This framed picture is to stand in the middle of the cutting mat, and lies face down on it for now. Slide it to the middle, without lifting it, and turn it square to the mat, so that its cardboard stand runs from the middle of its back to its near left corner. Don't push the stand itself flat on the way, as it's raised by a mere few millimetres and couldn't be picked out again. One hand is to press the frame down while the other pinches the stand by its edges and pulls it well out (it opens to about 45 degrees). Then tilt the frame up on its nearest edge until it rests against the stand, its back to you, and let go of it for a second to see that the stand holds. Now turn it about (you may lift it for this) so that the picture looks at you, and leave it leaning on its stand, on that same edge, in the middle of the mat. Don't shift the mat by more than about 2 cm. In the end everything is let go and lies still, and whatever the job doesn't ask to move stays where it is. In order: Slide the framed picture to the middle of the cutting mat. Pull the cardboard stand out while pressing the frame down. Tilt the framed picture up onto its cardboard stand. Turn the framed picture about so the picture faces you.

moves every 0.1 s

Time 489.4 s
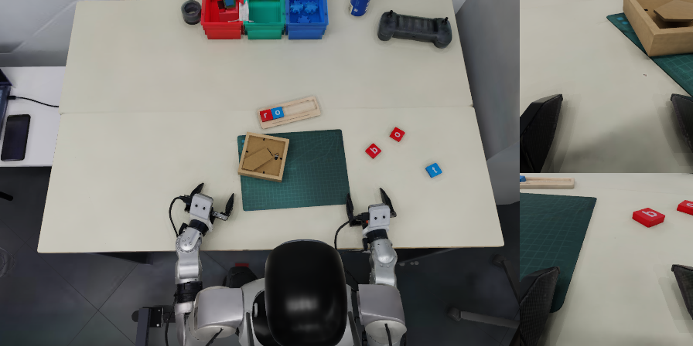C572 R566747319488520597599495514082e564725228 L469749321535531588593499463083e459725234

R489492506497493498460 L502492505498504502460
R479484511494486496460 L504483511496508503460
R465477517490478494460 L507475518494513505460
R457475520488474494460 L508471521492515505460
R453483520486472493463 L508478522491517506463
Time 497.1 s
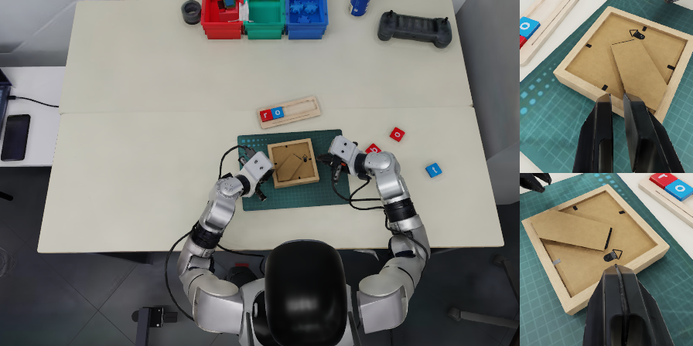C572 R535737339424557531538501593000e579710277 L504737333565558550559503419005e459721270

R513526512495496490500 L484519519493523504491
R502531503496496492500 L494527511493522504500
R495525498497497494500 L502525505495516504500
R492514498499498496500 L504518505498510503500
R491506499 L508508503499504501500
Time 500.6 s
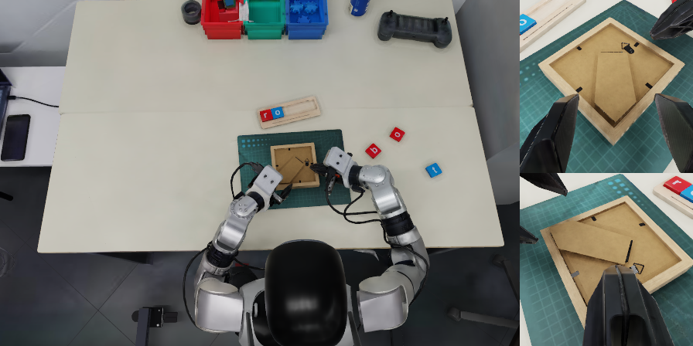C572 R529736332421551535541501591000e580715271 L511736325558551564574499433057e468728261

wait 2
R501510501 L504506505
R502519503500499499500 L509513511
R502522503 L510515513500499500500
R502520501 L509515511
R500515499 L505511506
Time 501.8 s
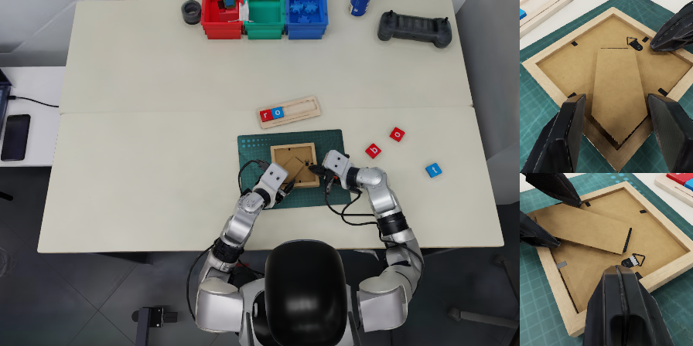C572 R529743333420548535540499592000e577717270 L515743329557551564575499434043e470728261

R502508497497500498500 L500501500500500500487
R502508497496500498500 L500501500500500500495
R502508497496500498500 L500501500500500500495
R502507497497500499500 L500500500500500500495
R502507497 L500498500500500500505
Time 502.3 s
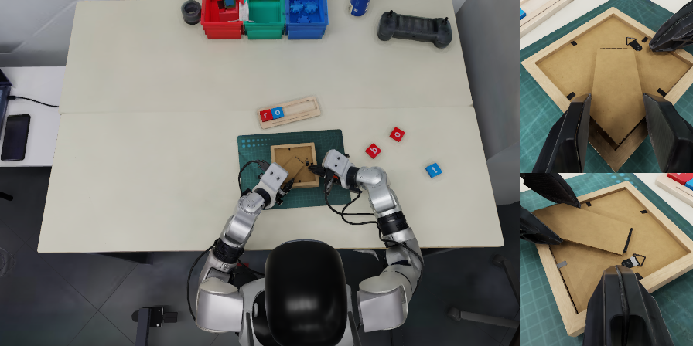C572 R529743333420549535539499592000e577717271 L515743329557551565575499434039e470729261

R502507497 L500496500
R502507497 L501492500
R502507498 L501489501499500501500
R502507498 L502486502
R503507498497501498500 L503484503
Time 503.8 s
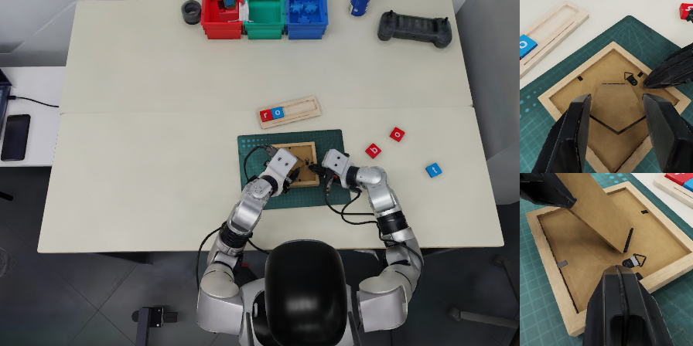C572 R529743334420549535540499592000e577716271 L518732334554555564576501435039e475724272

R501507496 L502498500
R502507496 L502498500
R501507496497500499500 L502498500499500499519
R501507496497500499500 L502498500499500499519
R502507496 L502498500499500499512
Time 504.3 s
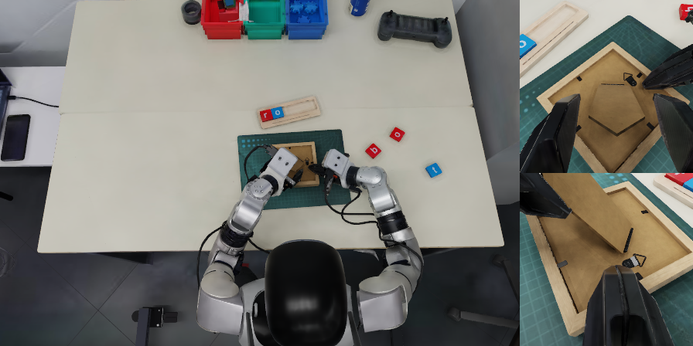C572 R529743334420549535540499592000e577716271 L518732334554555563576500435056e476724273

R501507496
R501507496
R502507496
R502507496
R501499496 L492499491503501498500
R502491496 L483499481506501496500
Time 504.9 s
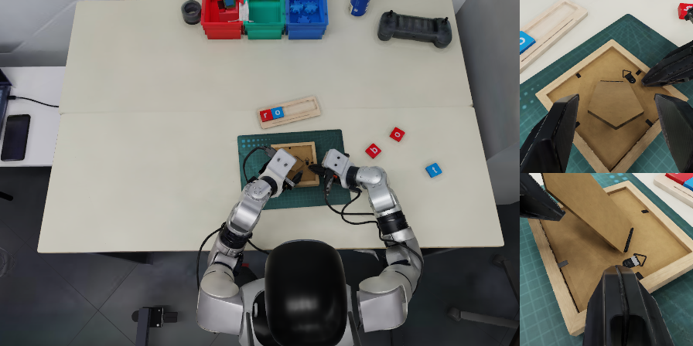C572 R529743334421550535540500592000e577716272 L517733332555554563576499435057e474724271

R505484501496501497500 L473497478506503495500
R509478509497502496500 L469494482506505496500
R513479521497504493500 L459497499499508503460
R517486528496505490500 L452501512493511508460
R522498531494507487500 L464514527489513511460
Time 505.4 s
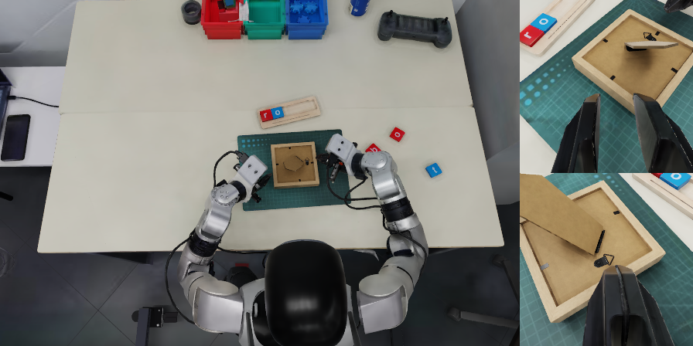C572 R534737339427560534544502590000e578710277 L501733329559555559569502428025e459723266

R525505531493507485500 L480526533488514510475
R517518523496505490500 L497534536490514509491
R507529515498502495500 L501539535491513509500
R500527509 L500536526494509507500
R500518509 L496532515496505506500
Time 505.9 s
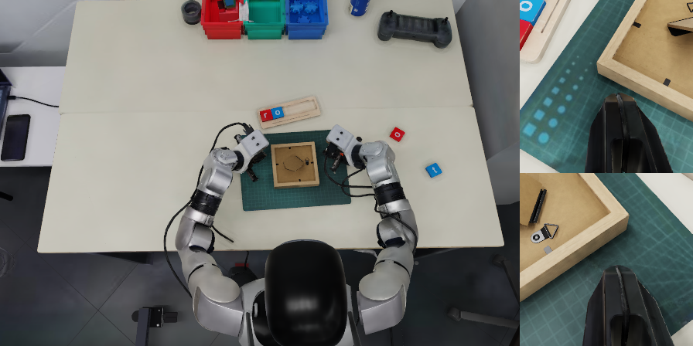C572 R540748346439572532551505586000e572707285 L500746344562570536552498414000e460711282

R499505508504499499500 L493519507499502504500
R498496507504499500500 L495506504
R497494505503499500500 L496499503
R497494504 L497498503
R497494504 L497498503
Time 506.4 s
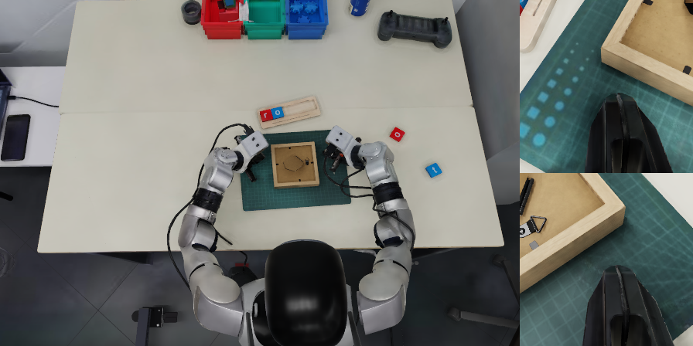C572 R540750347439572533551504586000e571707285 L500749344562571534550498414000e462711283

R497494504 L497498503
R497494504 L497498503
R497495503 L498498502
R498497502 L498498501
L499499501
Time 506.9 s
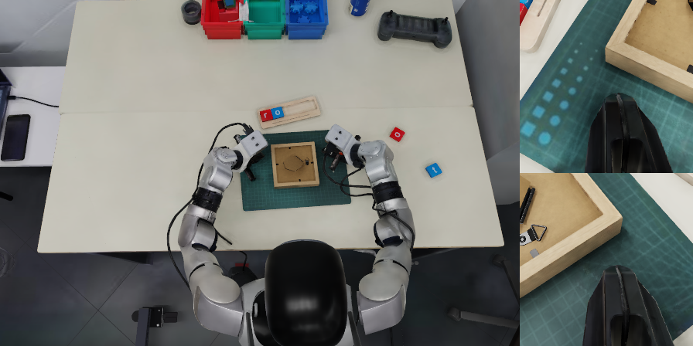C572 R540749348439572534550502587000e571707286 L499749345561571535550499414000e462711283

hold
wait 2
R494500502 L507501503
R487501503 L513502506
R486502502 L515502505
R490502500 L512503501
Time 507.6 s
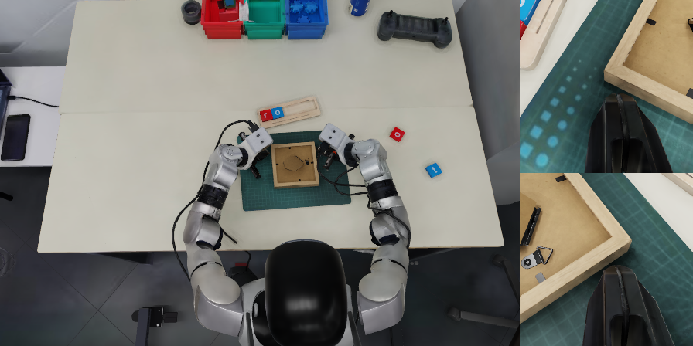C572 R535749349438571534550502587000e569707287 L503749347561571535551499414000e464710285

R493501497 L510503497
R491500495 L510502495
R493500495 L510500496
R494500496 L509500496
R494499497 L509501496500503498500
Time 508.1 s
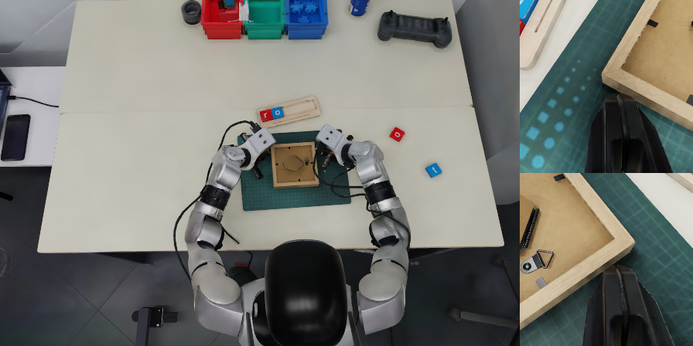C572 R535749349441572536552500586000e569708286 L503749347559572537553500415000e465710285

R494499497 L509501496499503498500
R495497497 L509497495500503498500
R495494496 L509495495
R495488496 L509489495
R494484496 L508484495
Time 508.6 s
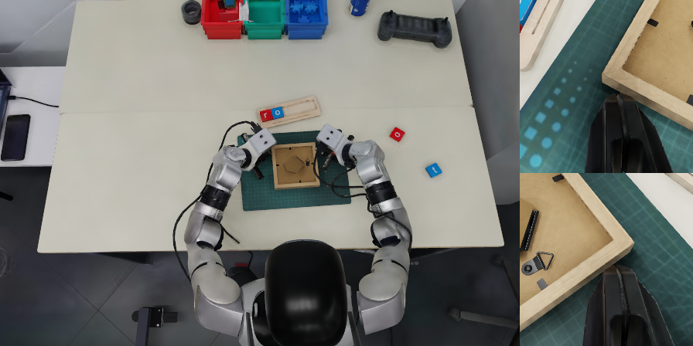C572 R535748348442573535552500586000e570707286 L504748346559572536552500415000e464710284

R494479494 L507478494
R494474493500499503500 L507474492
R494472489 L508471489
R495472486 L508470486
R495474485507498503500 L509472485507502498500
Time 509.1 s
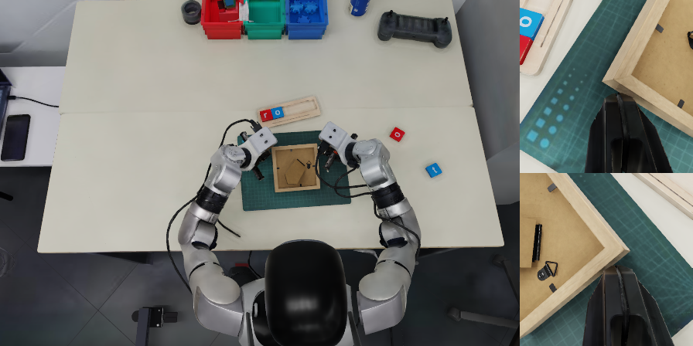C572 R535738345442573536552499586000e574707283 L504739342558572537552501415000e461710283

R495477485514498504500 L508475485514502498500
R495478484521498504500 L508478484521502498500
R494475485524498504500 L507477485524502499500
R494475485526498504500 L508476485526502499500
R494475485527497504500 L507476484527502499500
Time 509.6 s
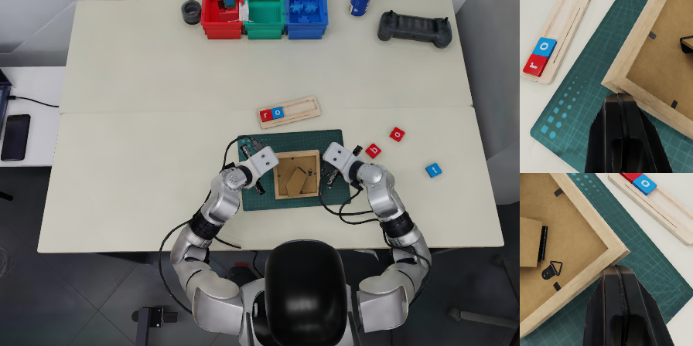C572 R535732337439558553551477583000e580714270 L505732335559559555552525418000e456716273

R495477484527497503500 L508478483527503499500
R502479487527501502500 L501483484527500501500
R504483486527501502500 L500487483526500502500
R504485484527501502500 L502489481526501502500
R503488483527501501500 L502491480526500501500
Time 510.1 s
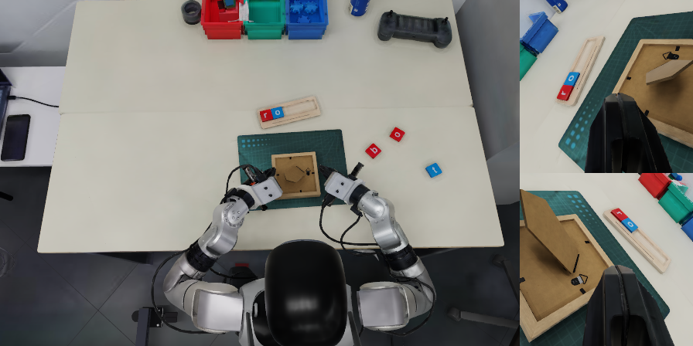C572 R534728329436533569551451570000e582719253 L506727327559535573551554433000e452721258

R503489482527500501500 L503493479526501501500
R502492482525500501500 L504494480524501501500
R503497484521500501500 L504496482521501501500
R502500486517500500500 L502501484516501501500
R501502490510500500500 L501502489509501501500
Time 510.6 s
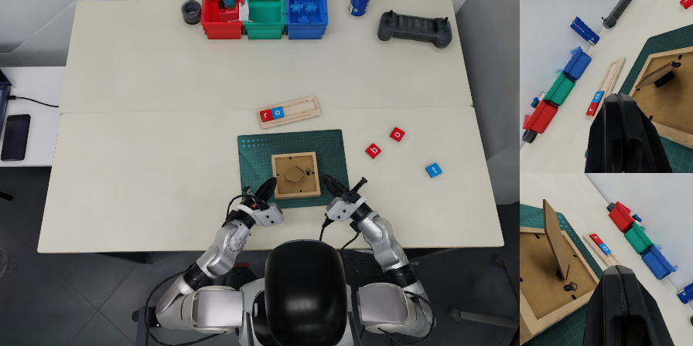C572 R535725323435507576552431551000e581720242 L507725321559512580550573453000e450721246

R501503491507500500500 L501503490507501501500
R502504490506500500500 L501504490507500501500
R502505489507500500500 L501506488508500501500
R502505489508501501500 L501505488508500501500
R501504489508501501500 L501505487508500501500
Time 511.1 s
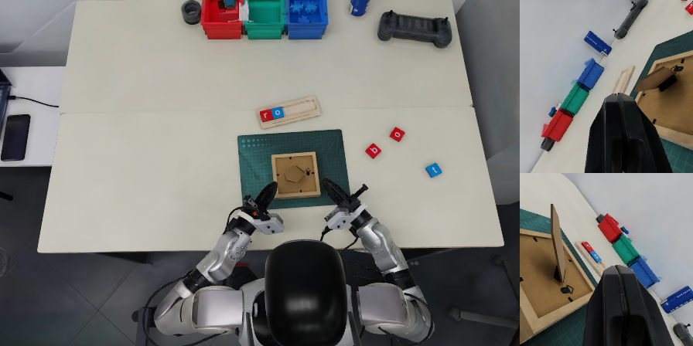C572 R535724320435496576553425541000e580721240 L507724318559501581549579464000e449721243

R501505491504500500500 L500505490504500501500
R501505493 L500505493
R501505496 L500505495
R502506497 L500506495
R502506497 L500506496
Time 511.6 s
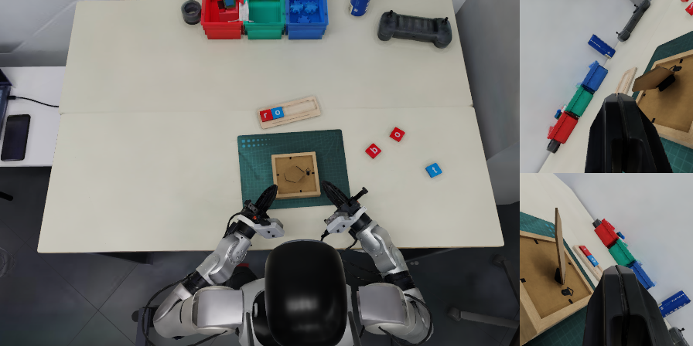C572 R535724319435493576552424538000e580721239 L507725316559499581549580466000e449720242

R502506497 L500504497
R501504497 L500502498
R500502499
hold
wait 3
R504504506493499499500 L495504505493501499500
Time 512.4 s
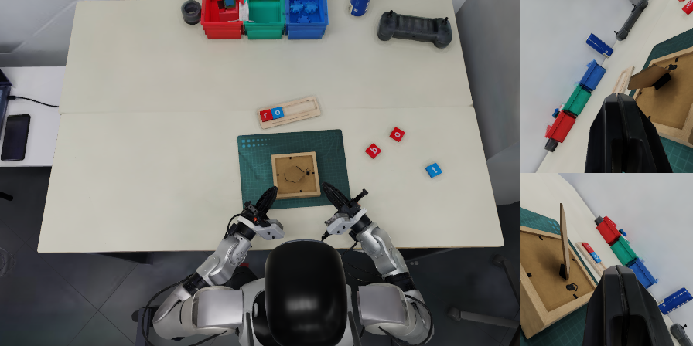C572 R535725318435495576553425539000e580721238 L507725315559499581549580465000e449720241

R508508511485498498500 L491508511485501499500
R513511519476497498500 L485511519476500498500
R516513523471498498500 L482513522470500497500
R514517525468498498500 L484517524467500497500
R511520524466498498500 L487520524466500497500
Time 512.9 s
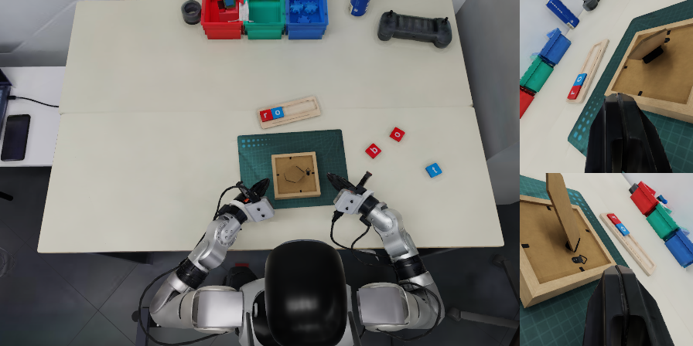C572 R539731327432527568545442568000e585717249 L502731323561529574547561437000e447719249

R507523523466497497500 L490523524465500497500
R505528521464497497500 L492526523464499497500
R503530521464498496500 L494527522464499497500
R504530520464498496500 L495528522464499498500
R503529518467499496500 L496527519467499498500
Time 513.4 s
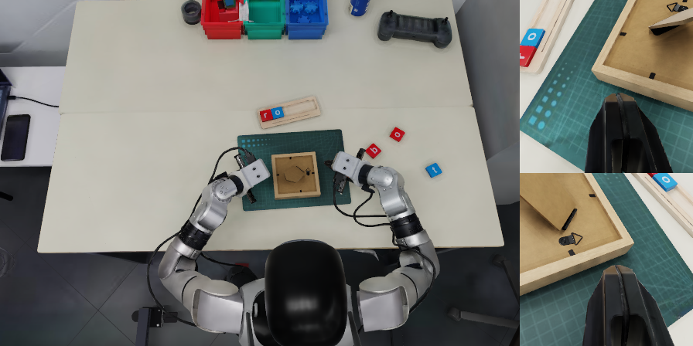C572 R539741337431559542537479591000e582712270 L500741333563560550547522414000e451716268

R503527516470499497500 L497525517469499498500
R503521512476499497500 L497519513476499498500
R505516509482500497500 L497513511482499498500
R505508505491500498500 L498506506490499498500
R504502504497500499500 L500500504496499498500
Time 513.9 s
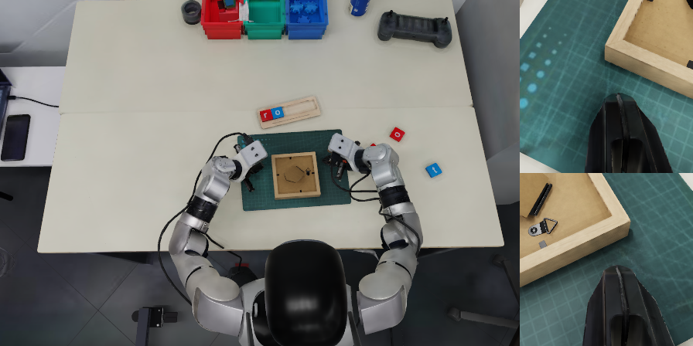C572 R539748340432570522536506593000e574707283 L499749337562572531547497412000e457712279

R501497504 L502495503
R499494505 L503493504
R498493505 L503493504
R498493505 L503493504
R499495503 L502494504
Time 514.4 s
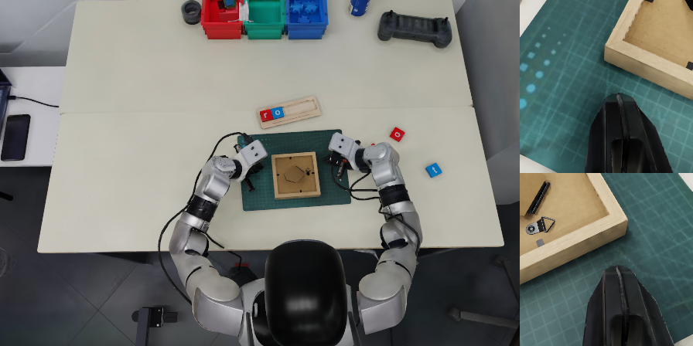C572 R540748341433571521535506593000e574707284 L499749337563572530547495412000e457712279

R500497502 L502495503
R500497502 L501497502
R500498501 L500498501
hold
hold
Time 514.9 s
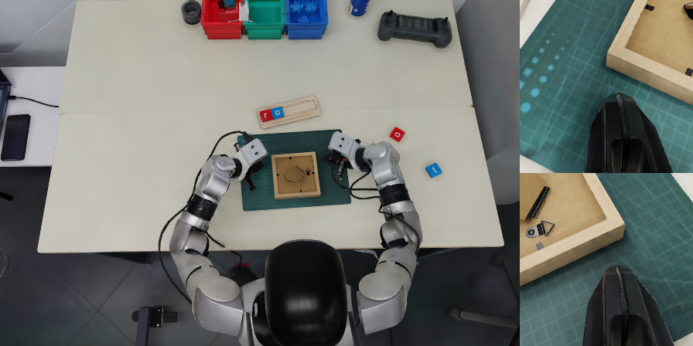C572 R540748341433571522535505593000e574706284 L500748338564571531548495412000e457711279

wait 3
R495503499500501500500 L506502500500499500500
R488504498500502500500 L513504500500497500500
R486503499 L514503501
R487501499 L511502501
R491500499 L507501501
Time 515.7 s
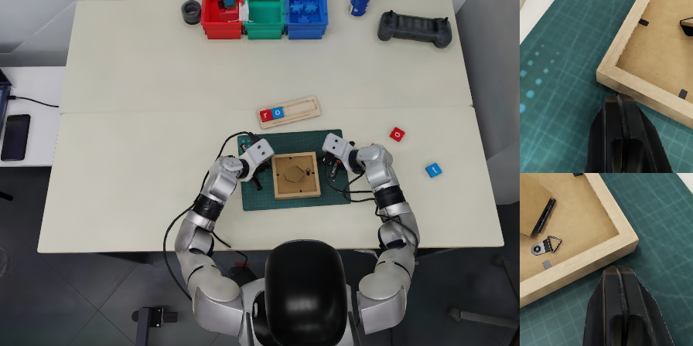C572 R536748341433571523537505593000e573708283 L504749338563570532550495414000e459713280

R492499499 L507500500
R492499499 L506500499
R491499499 L508499499
R490499500 L508498501
R489498502 L508498503
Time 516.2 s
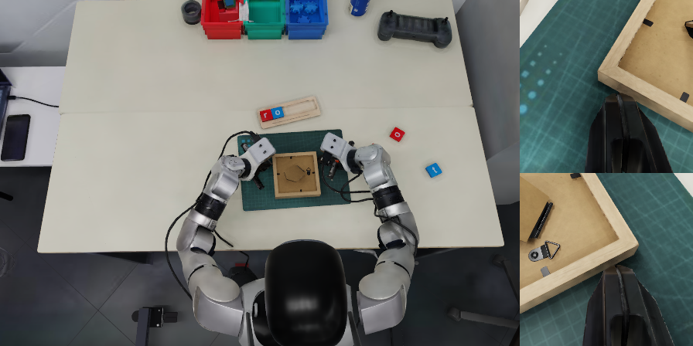C572 R535749341435572525539504592000e573708283 L504749339561572534553495415000e460712281

R489498504 L509498505501503499500
R489498505500497502500 L509498506501503499500
R490498502500497502500 L509498503501503499500
R489498502500497502500 L509498503501504499500
R488497503500496502500 L509498504502504499500
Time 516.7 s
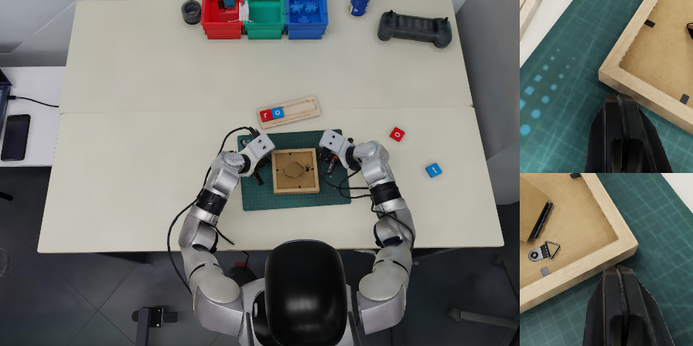C572 R535749344435572525540505591000e571707285 L504749342561572534553495416000e462711283

R488497503500496501500 L509498503502504499500
R488497502500496502500 L510498502501504499500
R487497502500496502500 L511498502501504499500
R488497501500496502500 L511498501501504499500
R488497499501496502500 L511498499501504499500
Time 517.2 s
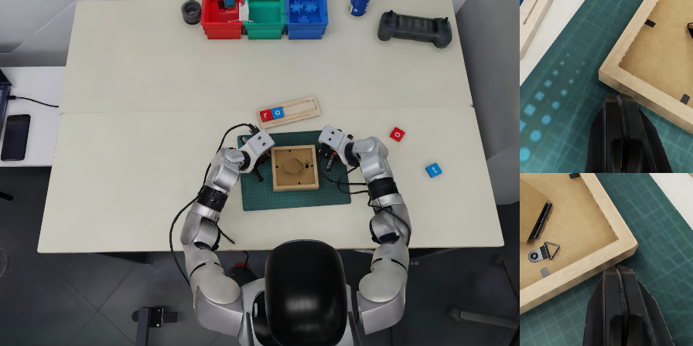C572 R535749346436572525541505591000e568706288 L503749344560572534553495416000e463710284

R488497497501496502500 L510498498501504499500
R487497497501496502500 L510497498501504499500
R487497497500496502500 L511497497501504499500
R487497497500496502500 L511497497502504499500
R488497497500496502500 L511498497502504499500
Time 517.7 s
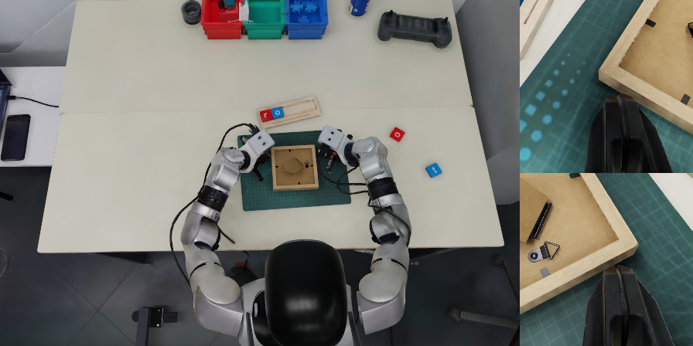C572 R535749346436573525541504591000e569706287 L503749344560572534554496416000e463710284

R489497497500496502500 L511497497501504499500
R490497497500496502500 L510497497501504498500
R490497497500496502500 L510497497501504498500
R488496498502496502500 L512495497502504498500
R487495498503496502500 L513494497504504499500
R487492497508496502500 L513491497508504499500
R487489497511496503500 L514488496512504499500
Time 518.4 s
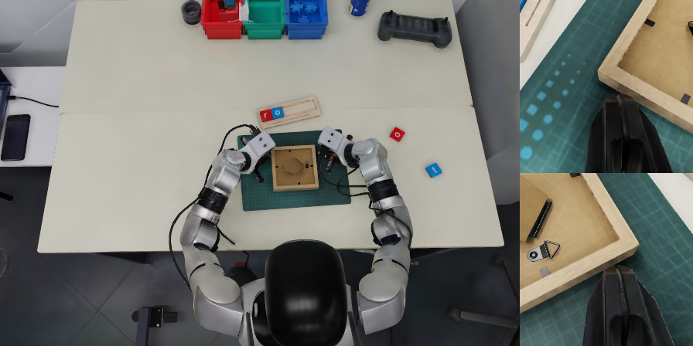C572 R535749346437572528541500591000e570707286 L504749344559572538554500416000e462711282

R486483495516496504500 L514482495517504498500
R486477495519496504500 L513477495520504498500
R486473494522495504500 L513473494523505498500
R487471493524496504500 L512471494525505499500
R487471492526495504500 L512471492526505499500
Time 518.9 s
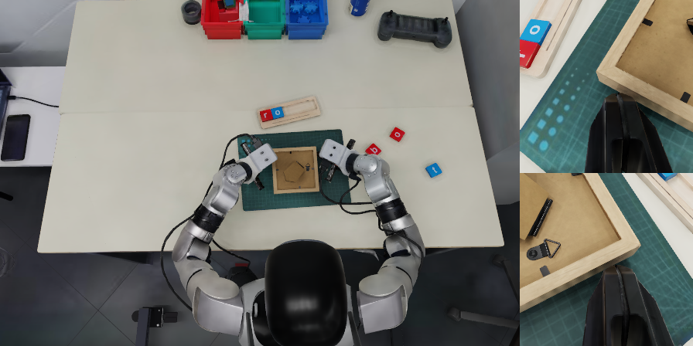C572 R535743344436562546540476588000e577712276 L503744342557561555553524418000e457716274

R487471490526495504500 L512471490527505499500
R487471489526495504500 L513471489527505498500
R488472487526495504500 L513471487527505498500
R488478491518495503500 L513477490518505498500
R488484494510495502500 L513484493510505498500
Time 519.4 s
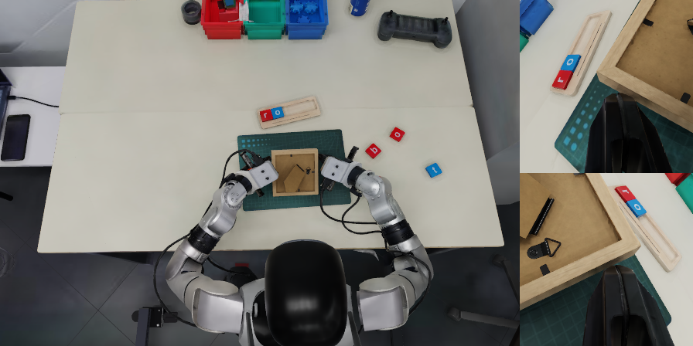C572 R535736341435545562540451578000e581716266 L503736339556543571551549429000e453720265

R488490496504495502500 L513490495505505498500
R488492495503495502500 L513492495503505498500
R488494495502495503500 L513493494503505498500
R488494495502495503500 L513494494502505498500
R489494495502495502500 L513494494502505498500
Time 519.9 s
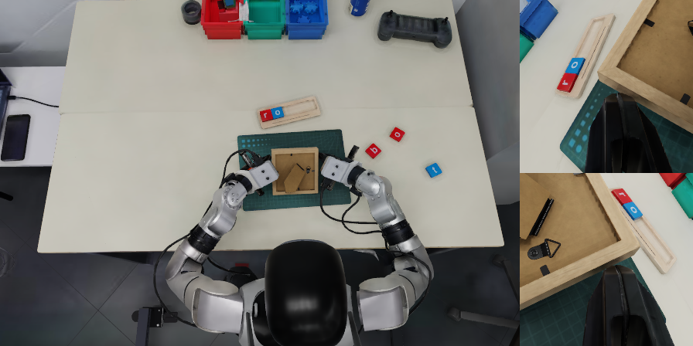C572 R535736341435544562540450577000e581716266 L503735339556542572551550430000e453720265

R489494495502495502500 L513495494502505498500
R488495495502495502500 L513495494502505498500
R489491491508495503500 L513491490508505498500
R490487487514495503500 L513487486514505499500
R490483483520495503500 L513483482520506499500
R491481481523495502500 L513481480523506500500
R491481480525495502500 L513481478525506500500
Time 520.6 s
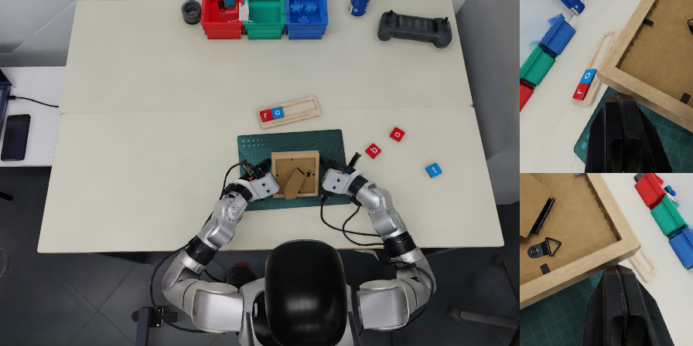C572 R535732337435529570540435564000e583718259 L503732335556527579550564442000e452721259

R491482478525495502500 L513481477526506500500
R491484477525495502500 L514483475525506500500
R491486476524495502500 L513486474524506500500
R491490475523495501500 L512490473523506501500
R492493474522495501500 L512494472522506501500
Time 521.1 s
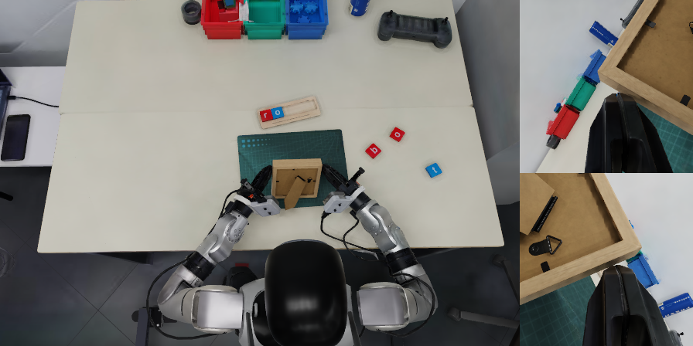C572 R535727330434503575540417538000e583719251 L504726329556499583548582469000e450721251

R492495474520495501500 L511497473520505501500
R492497476517495501500 L511499475516505501500
R492499479513495501500 L511501477512505501500
R492501481510495500500 L510502479509505501500
R493502482507495500500 L510503480507505500500
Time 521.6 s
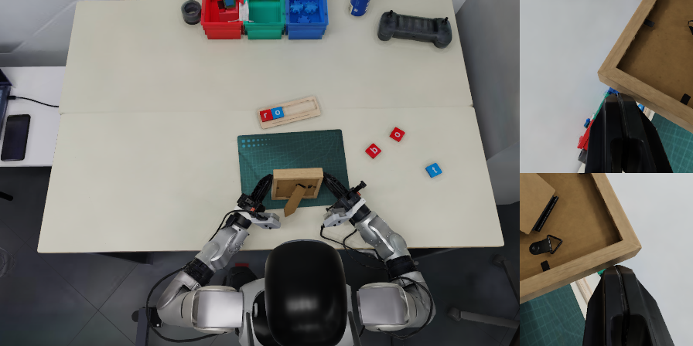C572 R535726324434486573540410518000e582720247 L504725323556481580546588488000e450722248

R493502482506495501500 L510504481506505500500
R493503485504495501500 L510504484504505500500
R493503486503496501500 L509505484503505500500
R494504485502496500500 L509505484502505500500
R494504487501496500500 L509505485500505500500
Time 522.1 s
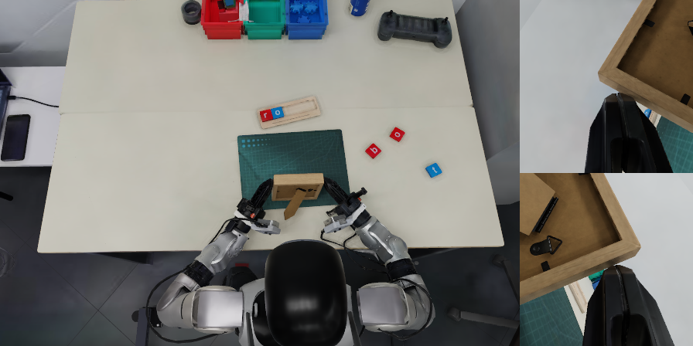C572 R536725321433480572540409511000e581721246 L504725320557475578546589495000e450722247

R493504490499496500500 L509505488499504500500
R493504491498496500500 L509505489498504500500
R494504492498496500500 L509504490498504500500
R494504492498496500500 L509504490498504500500
R493504492498496500500 L509504490499504500500
R493504492498496500500 L509504490499504500500
R493504492498496500500 L509504490499504500500
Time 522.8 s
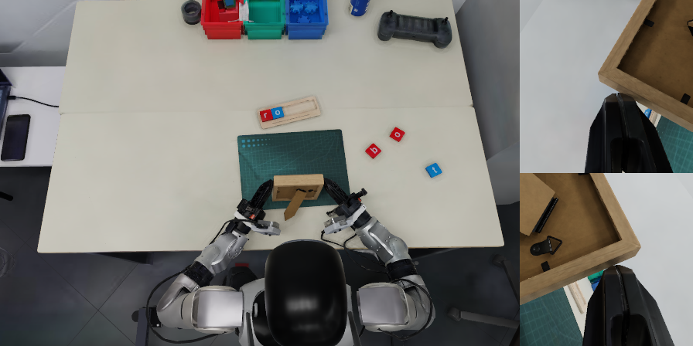C572 R536725321433479571540409511000e581720246 L504725320557475578545589495000e450722247

R494504491499496500500 L507506490498504500500
R495505491499496500500 L506507489498504500500
R496506487499496500500 L506507485499504500500
R497506483499497500500 L506507482500504500500
R497505480500497500500 L507505479500504500500
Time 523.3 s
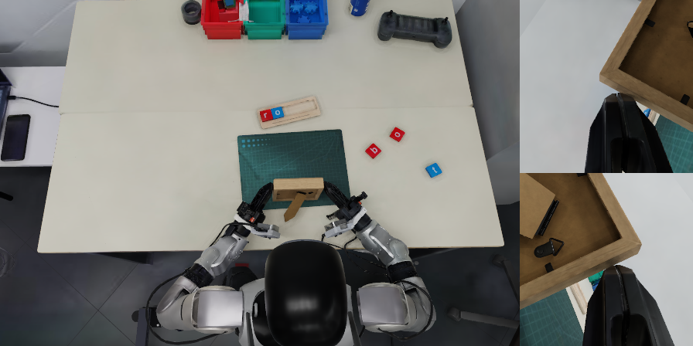C572 R536726318432478570540409511000e582720244 L504725317558474578546589496000e450722245

R497503479 L507504477500504500500
R497503479 L507504476500504501500
R497503479 L507505477500503501500
R497504481 L506505478499503501500
R497504482 L506506479498503500500
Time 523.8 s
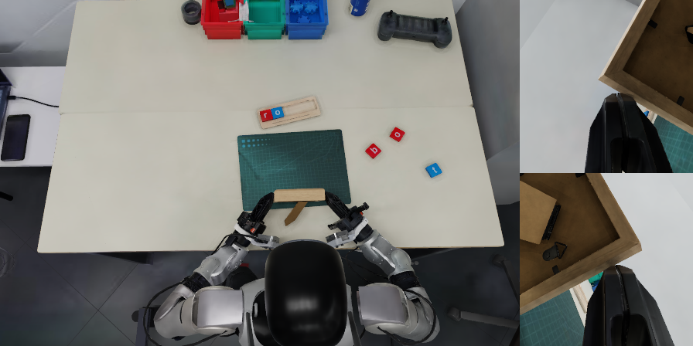C572 R536726312432478570540409510000e582719239 L505725311558473576546589497000e449721241

R497504484 L506506482498503500500
R497504486 L506506484498503501500
R499503491 L503504488498503501500
R501501494 L500503492498502501500
R506502496 L495503493498502500500
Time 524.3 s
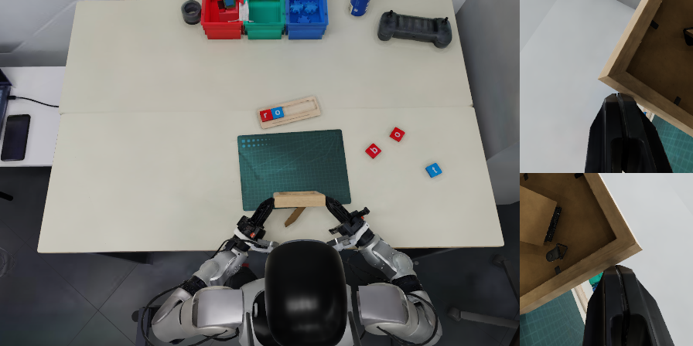C572 R536726309430478568539408510000e583718238 L505726308560473575545589496000e448719240

R511502497 L491503493497502499500
R521500498 L477504497490498493500
R530497500 L465505503482495486500
R522491502506499489500 L460505505477493482500
R510487504514496477500 L461504506476493480500
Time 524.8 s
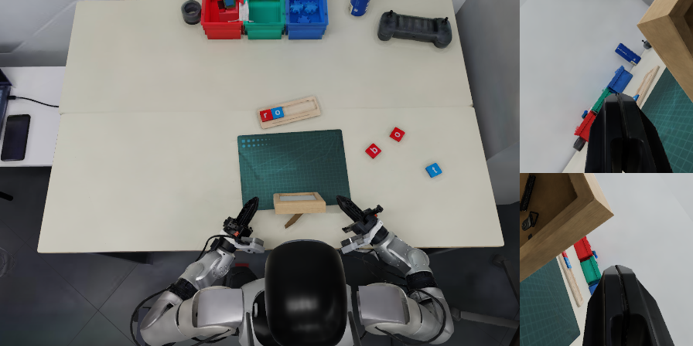C572 R543723310426481565531405507000e588713240 L494726309554480582557580482000e444714238

R501484505519494468500 L465506506475492480500
R500485506520493465500 L468508506475492480500
R499486506520493465500 L471511506475492481540
R499487506520492465500 L472514506475492481540
R497489504520491465500 L474515505475492481540
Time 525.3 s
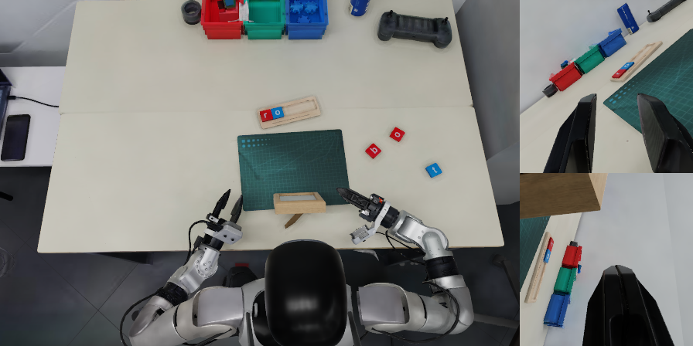C572 R542716312414502551486403480000e593706245 L482729313543494590577554467030e441709235

R497491502519490465500 L475517505475492481540
R494495499518488466500 L476518505475492482538
R493497498517487465500 L477519505475492482523
R492500496515486465500 L479519503476493483508
R492502495514486465500 L480518502478493484500
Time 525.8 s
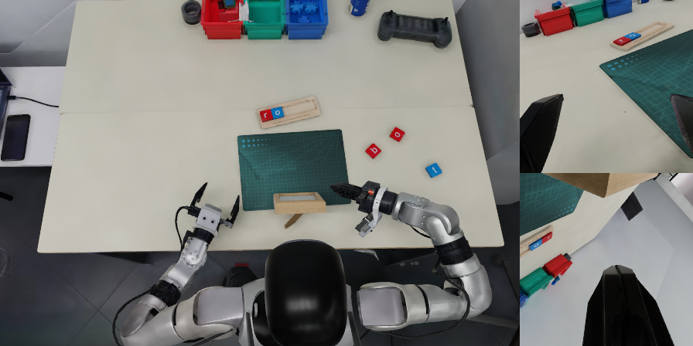C572 R537711312416538537447438443000e597693255 L473734317535516592592514463082e438705236

R491506493512486466500 L483516500482495488500
R492508493511486467500 L486513499486496492500
R493510493508488469540 L491510498491497497500
R495513493506489471540 L494508497495498499500
R495515490504490473540 L496506496497499501500
